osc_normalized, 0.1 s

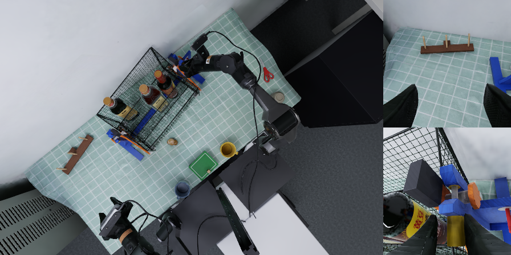R 492 -196 237, 57 46 -68, 21 -88 -42, 25. L 238 359 300, 79 25 -56, 27 -96 -5, 60. Camera 252 -44 1085, 3 -2 -100, -63 -78 0

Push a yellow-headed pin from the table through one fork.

[-0.016, -0.024, 0.051, 0.000, 0.000, 0.000, 0.50, 0.000, 0.000, 0.000, 0.000, 0.000, 0.000, -0.20]
